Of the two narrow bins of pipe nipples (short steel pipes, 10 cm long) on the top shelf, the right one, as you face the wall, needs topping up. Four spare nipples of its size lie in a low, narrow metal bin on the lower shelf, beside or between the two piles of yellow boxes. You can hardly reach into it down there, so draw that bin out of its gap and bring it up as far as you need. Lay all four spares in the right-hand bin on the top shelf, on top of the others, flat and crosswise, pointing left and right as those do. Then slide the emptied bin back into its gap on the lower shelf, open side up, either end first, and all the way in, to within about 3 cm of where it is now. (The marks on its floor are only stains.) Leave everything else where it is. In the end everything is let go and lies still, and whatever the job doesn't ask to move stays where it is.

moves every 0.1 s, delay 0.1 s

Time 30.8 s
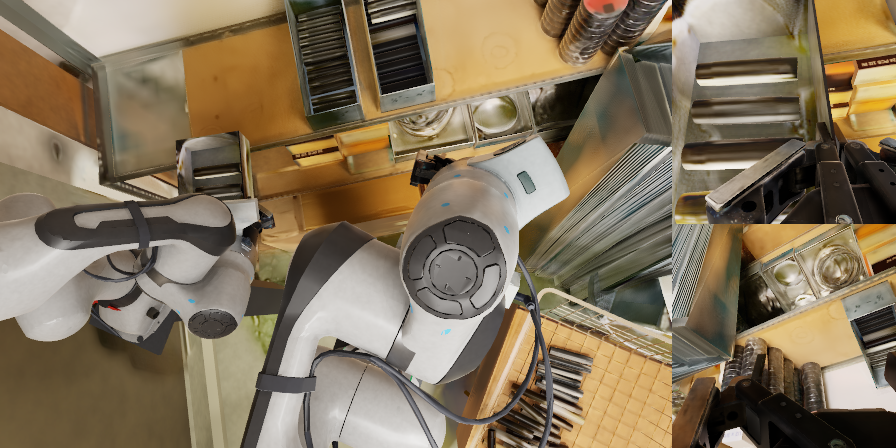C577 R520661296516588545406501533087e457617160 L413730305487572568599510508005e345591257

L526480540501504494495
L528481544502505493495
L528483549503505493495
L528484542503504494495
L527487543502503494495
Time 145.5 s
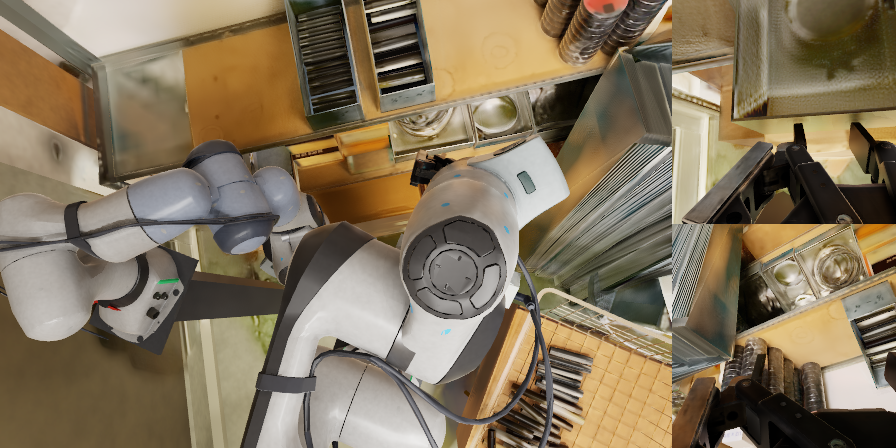C577 R520661296516588545406501533087e457617160 L390867315469579552595527516040e414701299

L489494545509501494500
L489494545509501493500
L490494545509501493500
L490495544509500493500
L491495544510500492500
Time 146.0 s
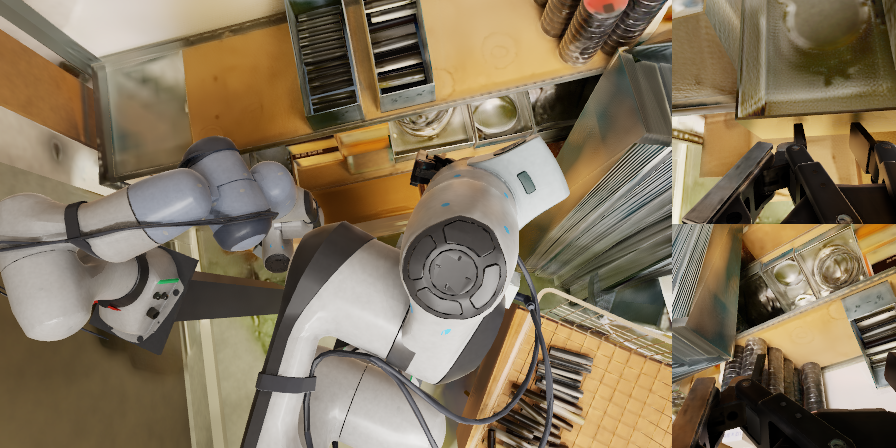C577 R520661296516588545406501533087e457617160 L387866329476577559597518516040e413701301

L493496540509500491500
L493497537508500491500e491504513
L494497527507500494500e492502512
L495497519505499496500
L496497513504499498500
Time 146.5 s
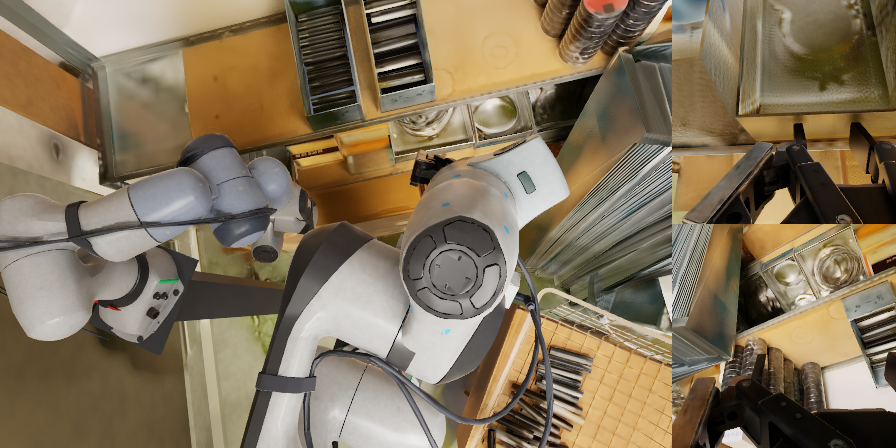C577 R520661296516588545406501533087e457617160 L385866340484575564598507516040e411703303

L498497509503499499500
L499496507503499499500
L499497507503499499500
L501492494
L503487480
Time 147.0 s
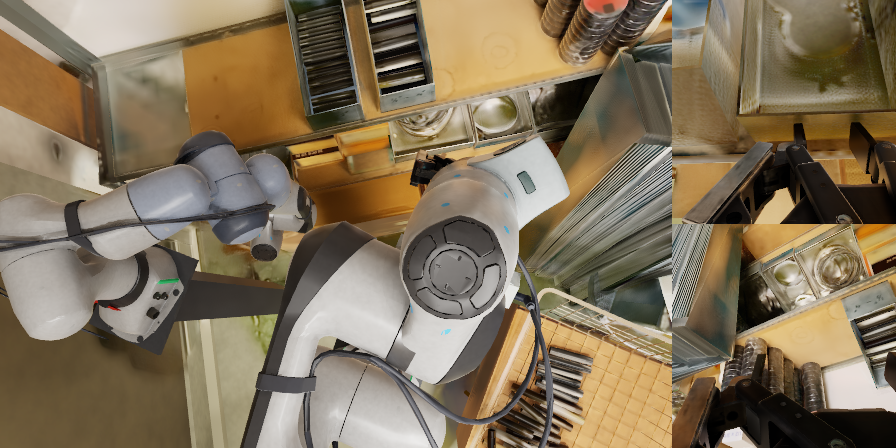C577 R520661296516588545406501533087e457617160 L385865341485574566598506516040e411702304

L509474465500499504500
L514461453498499508500
L518449452497499512500
L521441456497500513500e525441488
L514450470497501511500e519450492
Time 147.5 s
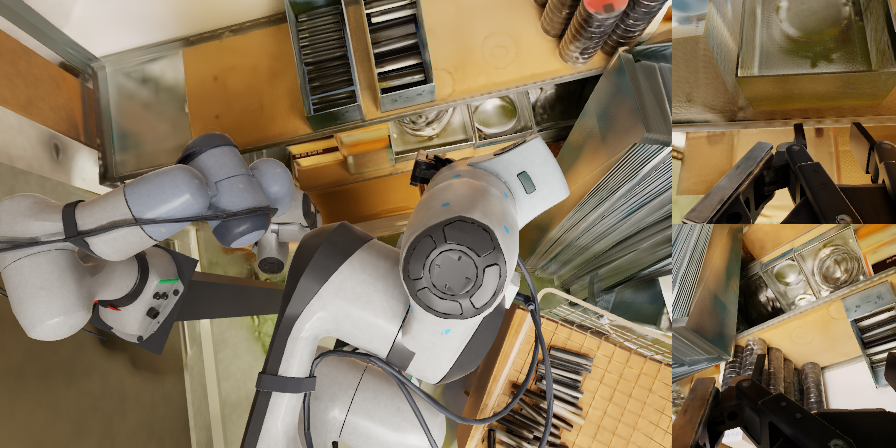C577 R520661296516588545406501533087e457617160 L390861331481574565598510517040e413698302

L503462482498500508500
L493474490499499506500
L487482493499499506500
L488486493499499505500
L490487494500499505500
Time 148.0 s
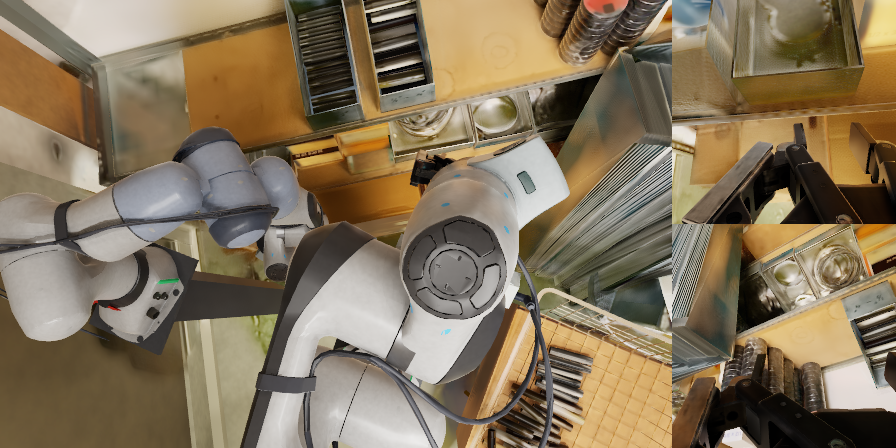C577 R520661296516588545406501533087e457617160 L394853326479574564598514516040e417689301

L494488495500499504500
L499490497
L502493498
L503496498
L502500498
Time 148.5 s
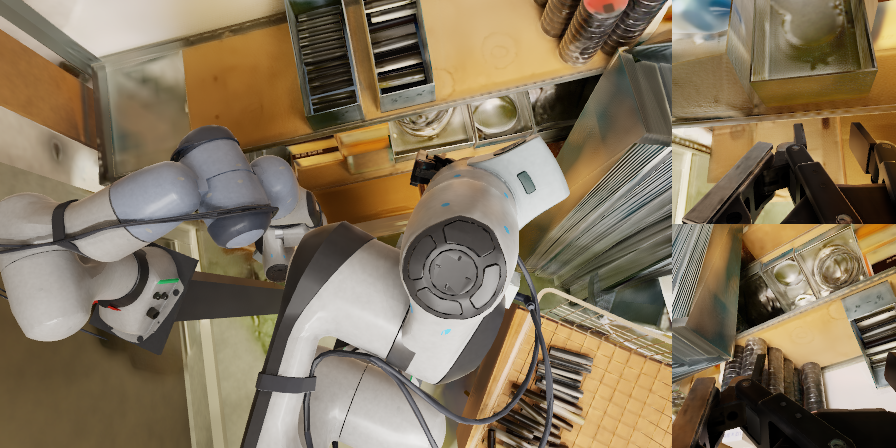C577 R520661296516588545406501533087e457617160 L392850325475573564597518517040e418687300

L500502499
L499503500
L499504500
L499504501
L499504501
L499504501
L499504501
L499504501
L499504501
L499504500
L499504500
L500503500
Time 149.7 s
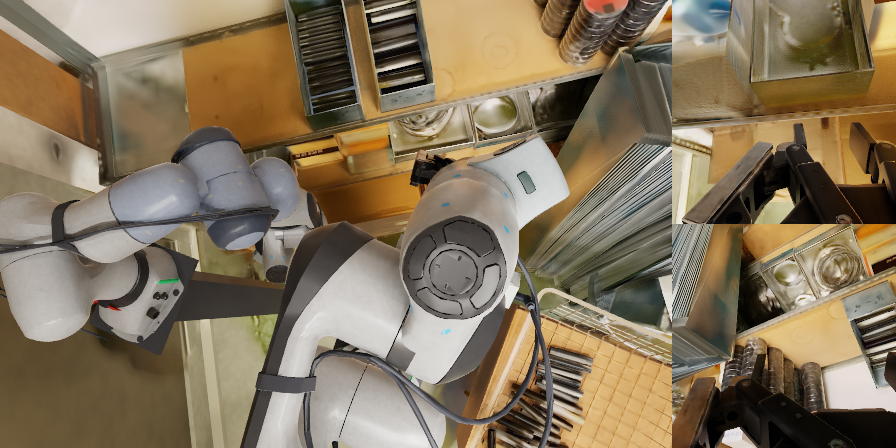C577 R520661296516588545406501533087e457617160 L392849325475573564597519516040e418686299

L501503500
L501502500
hold
hold
hold
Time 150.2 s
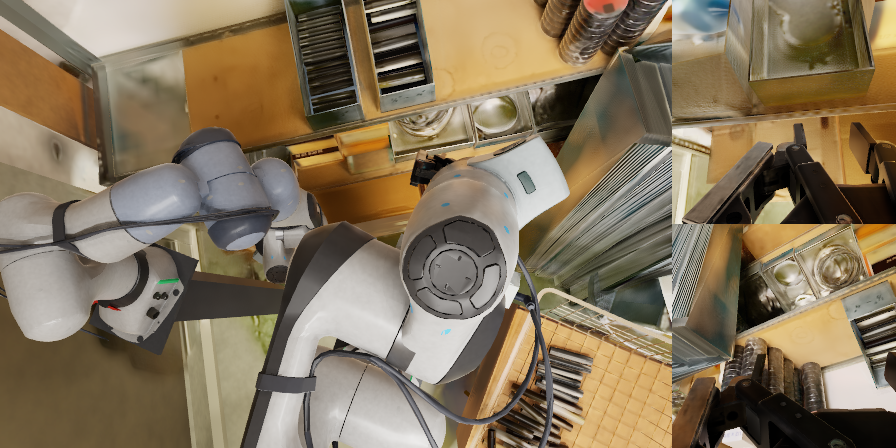C577 R520661296516588545406501533087e457617160 L392850325476573564597518516040e418687299

hold
hold
hold
hold
hold
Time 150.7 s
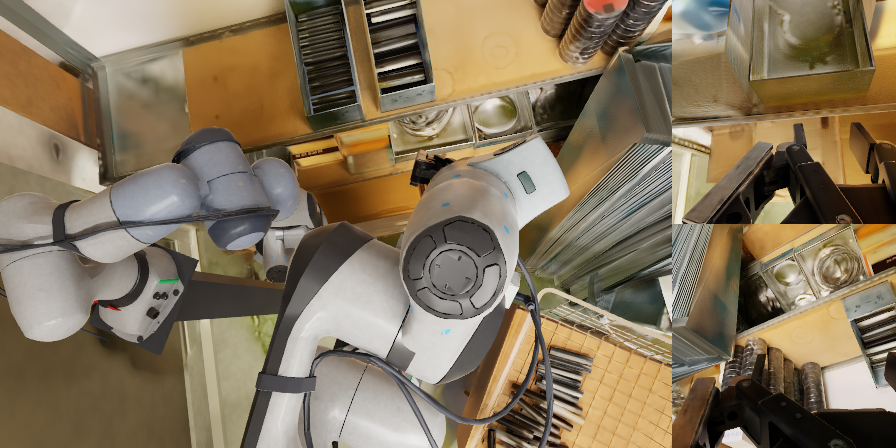C577 R520661296516588545406501533087e457617160 L392850325475573564597518517040e418687299

done
